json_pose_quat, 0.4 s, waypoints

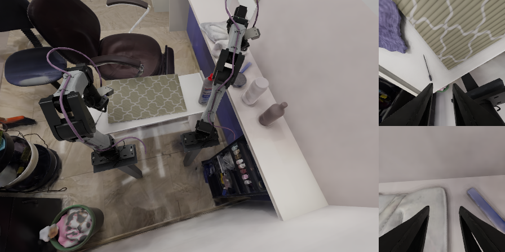R 416 -572 241, 15 -69 -70, -98 -2 -19, 48. L 226 248 105, -7 0 -100, -60 -80 4, 30. Camera -255 7 888, 35 -20 -91, -25 -96 12
{"right": {"position": [0.416, -0.572, 0.241], "rotation": [0.197, 0.633, -0.671, 0.331], "gripper": 0.048}, "left": {"position": [0.226, 0.248, 0.105], "rotation": [0.010, 0.947, -0.319, -0.032], "gripper": 0.030}}

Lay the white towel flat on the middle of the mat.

{"right": {"gripper": 0.049}, "left": {"position": [0.200, 0.311, 0.099], "rotation": [-0.010, 0.961, -0.275, -0.009], "gripper": 0.031}}
